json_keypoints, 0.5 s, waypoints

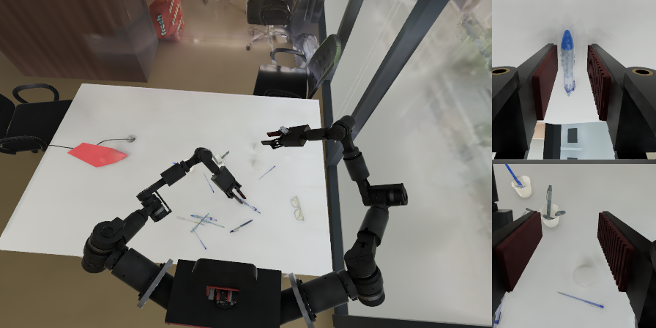R 609 -88 362, 31 68 -67, 90 -43 -1, 47. L 429 9 19, -32 -61 -72, 89 -46 0, 25. Camera -91 -42 1367, 48 3 -88, 10 -99 2
{"right": {"points": [572.3, -169.4, 442.4, 579.1, -74.0, 362.5, 639.7, -102.5, 361.8]}, "left": {"points": [467.2, 81.9, 106.1, 448.5, -1.7, 19.2, 408.9, 19.0, 19.3]}}

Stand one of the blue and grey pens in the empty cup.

{"right": {"points": [574.3, -170.4, 444.2, 580.0, -74.8, 364.1, 642.6, -104.2, 363.2]}, "left": {"points": [466.7, 82.0, 105.4, 438.8, 3.0, 18.6, 416.9, 14.5, 18.7]}}
